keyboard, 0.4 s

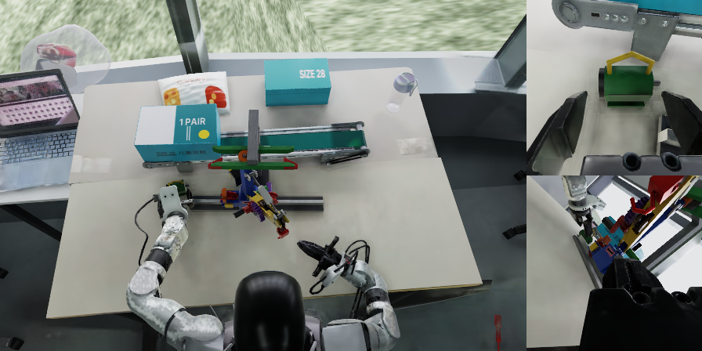R 87 972 281, -87 -20 45, 42 -76 49, 0. L -276 1022 449, -20 50 84, 97 0 24, 68. Camera 1063, -1 90 45, 100 2 0

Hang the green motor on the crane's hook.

L> a2 f5 w10
